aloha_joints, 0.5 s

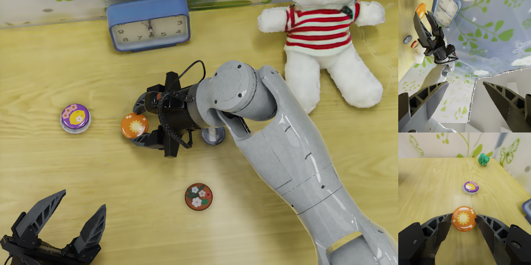R joints -68 -73 61 -86 -12 26 67, 424 40 38, 9 74 -67, 99 -12 0, 50. L joints 136 -44 -80 -113 -133 42 -42, 259 123 191, 67 -65 37, 20 63 75, 69. Camera 97 -34 1047, 29 -3 -96, -11 -99 0
[2.369, -0.771, -1.398, -1.966, -2.315, 0.729, -0.740, 0.88, -1.179, -1.271, 1.059, -1.506, -0.213, 0.456, 1.170, 0.63]

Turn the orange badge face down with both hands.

[2.258, -0.773, -1.367, -1.953, -2.337, 0.693, -0.685, 0.87, -1.392, -1.264, 1.363, -1.698, 0.155, 0.188, 1.237, 0.49]
